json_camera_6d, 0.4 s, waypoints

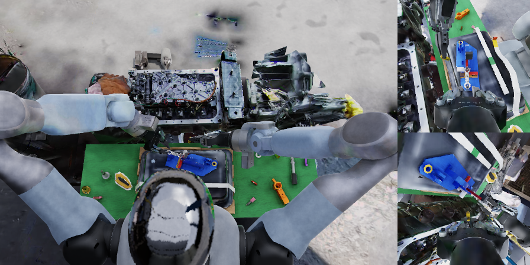R -26 24 1112, -81 -1 59, -58 18 -79, 9. L -117 67 1129, 40 46 79, -31 88 -35, 24. Camera 1726, 1 -38 -92
{"right": {"position": [-0.026, 0.024, 1.112], "rotation": [0.097, 0.983, 0.154, -0.582, 0.181, -0.793], "gripper": 0.009}, "left": {"position": [-0.117, 0.067, 1.129], "rotation": [0.859, 0.108, -0.500, -0.313, 0.884, -0.347], "gripper": 0.024}}

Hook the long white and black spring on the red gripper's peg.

{"right": {"position": [0.020, 0.053, 1.112], "rotation": [0.305, 0.830, 0.467, -0.398, 0.557, -0.729], "gripper": 0.000}, "left": {"position": [-0.117, 0.068, 1.129], "rotation": [0.859, 0.108, -0.501, -0.314, 0.884, -0.347], "gripper": 0.024}}
